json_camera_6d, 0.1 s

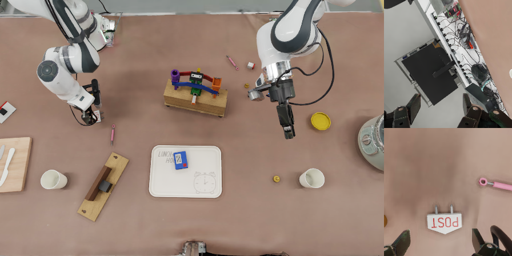R -454 -69 1097, 2 33 94, 26 91 -32, 84. L 310 23 752, 19 98 -4, 47 -5 88, 60. Camera 1050, -2 -33 -94
{"right": {"position": [-0.454, -0.069, 1.097], "rotation": [0.966, -0.249, 0.064, 0.256, 0.911, -0.325], "gripper": 0.084}, "left": {"position": [0.310, 0.023, 0.752], "rotation": [-0.865, 0.181, 0.467, 0.466, -0.054, 0.883], "gripper": 0.060}}

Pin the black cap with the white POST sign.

{"right": {"position": [-0.448, -0.063, 1.110], "rotation": [0.964, -0.259, 0.067, 0.267, 0.908, -0.325], "gripper": 0.084}, "left": {"position": [0.310, 0.023, 0.752], "rotation": [-0.866, 0.181, 0.467, 0.465, -0.054, 0.883], "gripper": 0.060}}
